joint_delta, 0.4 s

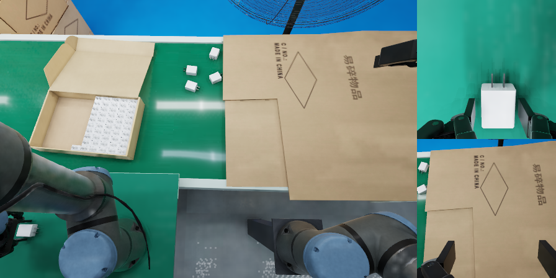R joints -73 -54 -112 -77 82 16, 370 -345 423, 48 -1 -88, -3 -100 -1, 87. L joints 18 -81 -149 -40 90 198, 34 597 22, 0 -1 -100, -100 0 0, 49. Camera 109 4 760, 31 1 -95, 2 -100 -1

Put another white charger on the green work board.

L464607522372500464499
